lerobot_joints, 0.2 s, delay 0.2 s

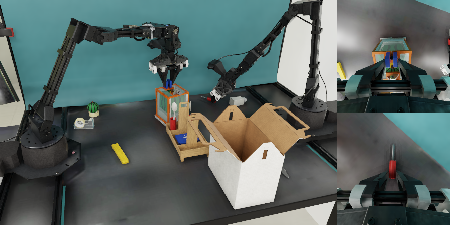R joints -49 10 48 0 -1 -1, 290 -210 22, 42 37 -83, 67 -74 0, 14. L joints 25 32 -24 4 83 -81, 232 16 152, 6 3 -100, 27 -96 -2, 26. Camera -811 277 627, 84 -21 -49, -24 -97 0
{"right_j1.pos": -49.1, "right_j2.pos": 9.7, "right_j3.pos": 47.6, "right_j4.pos": 0.1, "right_j5.pos": -1.5, "right_j6.pos": -0.6, "right_grip.pos": 23, "left_j1.pos": 25.4, "left_j2.pos": 31.6, "left_j3.pos": -24.3, "left_j4.pos": 3.9, "left_j5.pos": 83.1, "left_j6.pos": -80.6, "left_grip.pos": 43}

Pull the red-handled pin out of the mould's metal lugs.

{"right_j1.pos": -49.1, "right_j2.pos": 9.7, "right_j3.pos": 47.6, "right_j4.pos": 0.6, "right_j5.pos": -1.5, "right_j6.pos": -1.0, "right_grip.pos": 0, "left_j1.pos": 23.5, "left_j2.pos": 33.5, "left_j3.pos": -27.7, "left_j4.pos": 3.8, "left_j5.pos": 83.8, "left_j6.pos": -65.4, "left_grip.pos": 0}
